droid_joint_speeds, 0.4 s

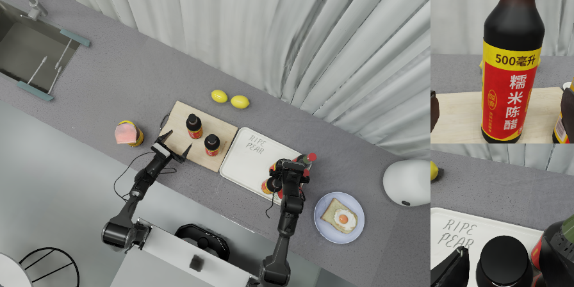R joints 13 109 -124 3 60 1, 504 -162 238, 71 19 -68, 24 -97 -2, 53. L joints 10 83 -42 40 -36 -36, 429 277 140, 96 -21 -18, -21 -98 2, 98. Camera 228 19 1418, 19 9 -98, 43 -90 0

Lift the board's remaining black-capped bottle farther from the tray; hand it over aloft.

[0.05, -0.40, 0.32, 0.02, -0.24, -0.04, 0.46, 0.00, 0.00, 0.00, 0.00, 0.00, 0.00, 0.00]
